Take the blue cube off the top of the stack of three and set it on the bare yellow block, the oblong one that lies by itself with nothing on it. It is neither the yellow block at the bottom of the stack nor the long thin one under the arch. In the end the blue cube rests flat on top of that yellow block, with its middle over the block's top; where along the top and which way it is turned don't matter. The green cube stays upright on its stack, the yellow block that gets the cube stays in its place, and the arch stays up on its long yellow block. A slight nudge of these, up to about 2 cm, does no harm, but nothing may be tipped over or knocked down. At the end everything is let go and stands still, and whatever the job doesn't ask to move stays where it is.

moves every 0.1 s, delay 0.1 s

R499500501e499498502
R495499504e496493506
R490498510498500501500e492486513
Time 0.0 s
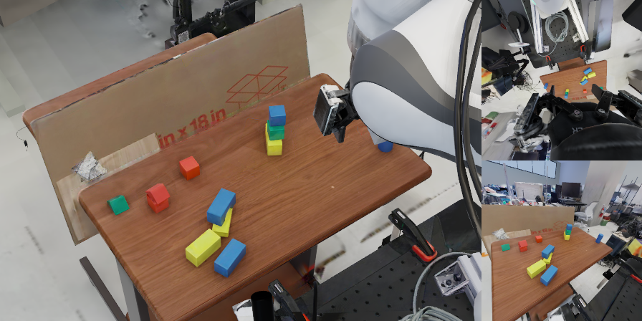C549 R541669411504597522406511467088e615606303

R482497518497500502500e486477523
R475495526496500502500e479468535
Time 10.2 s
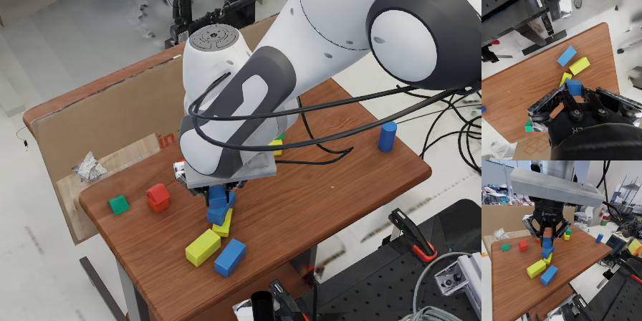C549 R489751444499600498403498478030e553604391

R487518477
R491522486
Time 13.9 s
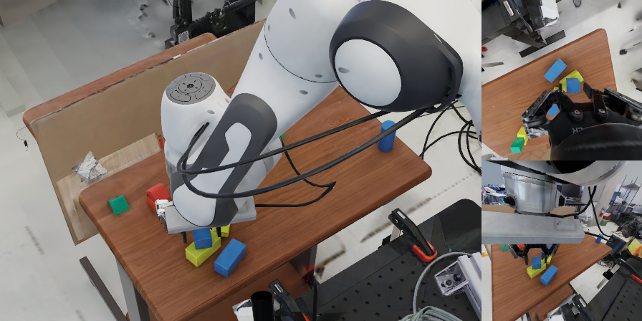C549 R483761435501600500402501478055e545609391

R503446496
R504465494
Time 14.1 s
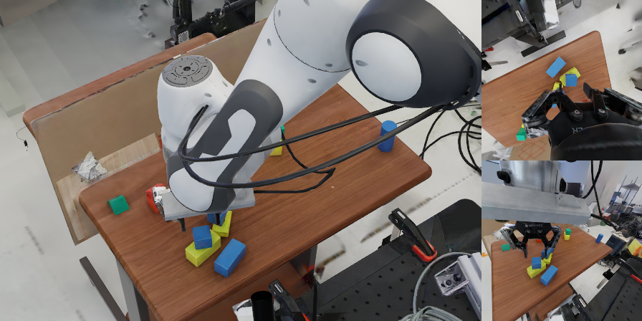C549 R483752436501600501402501478055e548605388

R505486493
R504500493
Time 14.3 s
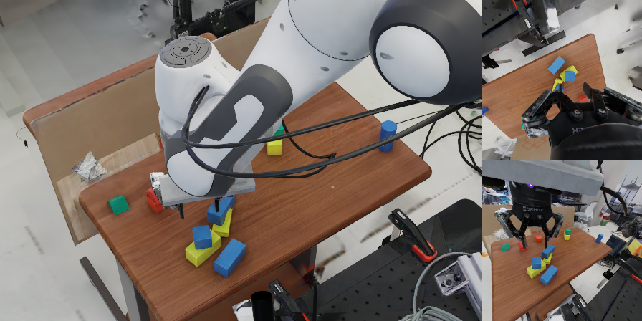C549 R483746436501600501402501478055e552601385

R502505494
R500504495
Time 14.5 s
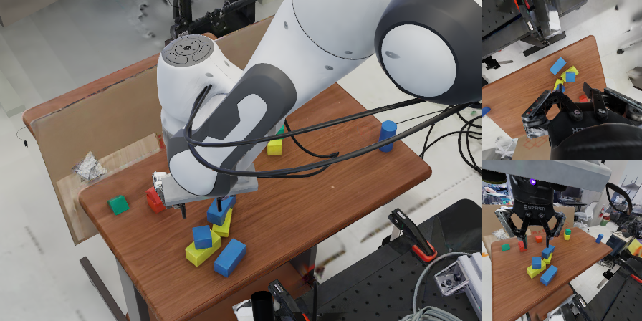C549 R484745435501600501402501478055e553600385

R498503497
R497501499
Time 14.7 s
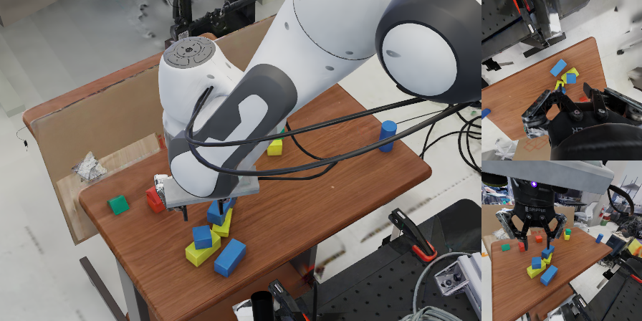C549 R485746434501600500402501479055e553600385

R497501501
R497501502
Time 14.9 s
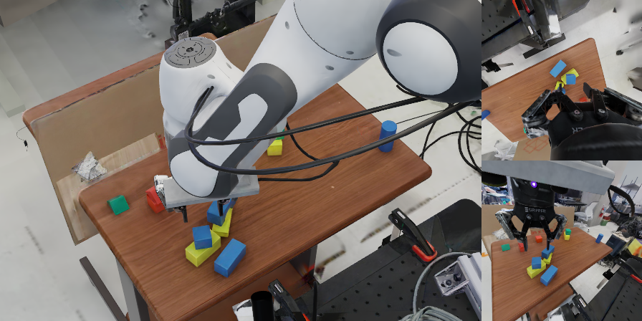C549 R484746434501600499402501479055e553600385

R498501502
R499501501
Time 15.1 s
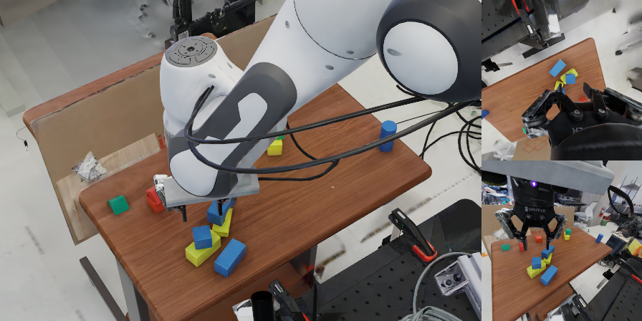C549 R484746434500600499402500479055e553600385

hold
hold
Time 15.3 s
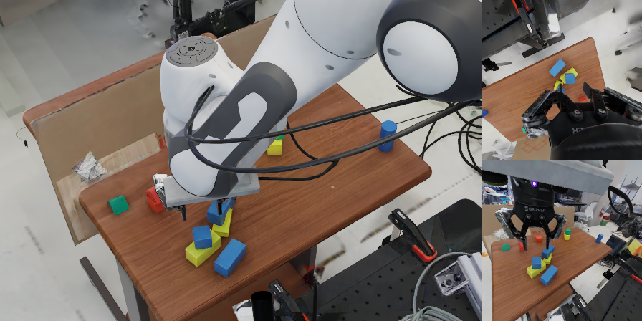C549 R484746434500600500402500478055e553600385

hold
hold
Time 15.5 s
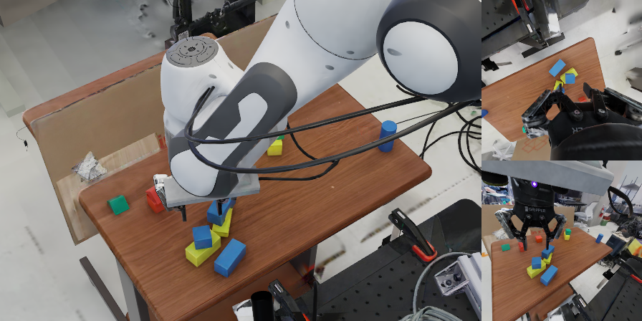C549 R484746434500600500402500478055e553600385

hold
hold
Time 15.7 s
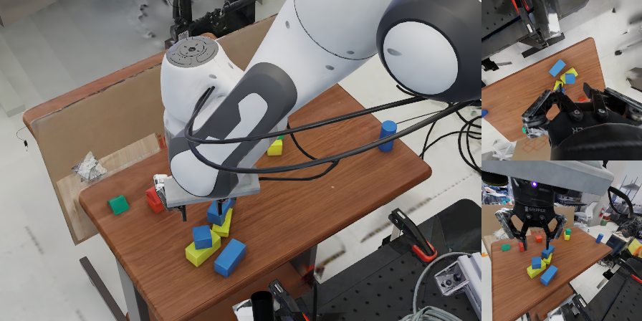C549 R484746434500600500402500478055e553600385

hold
hold
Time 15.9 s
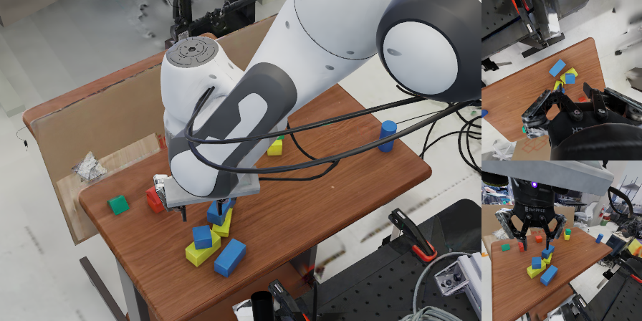C549 R484746434500600500402500478055e553600385

hold
hold
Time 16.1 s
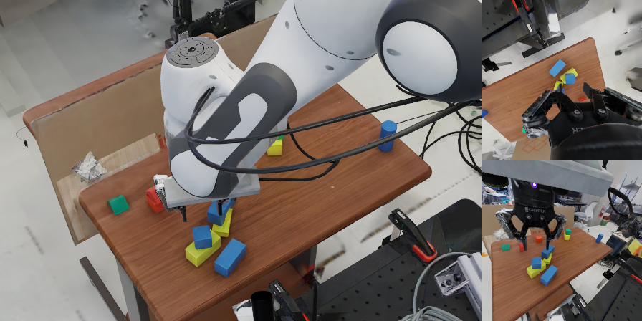C549 R484746434500600500402500478055e553600385

hold
hold
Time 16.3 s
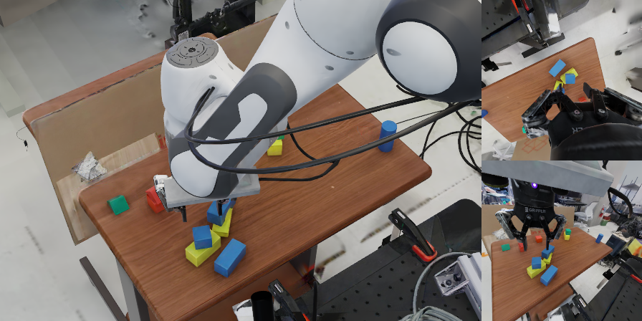C549 R484746434500600500402500478055e553600385

hold
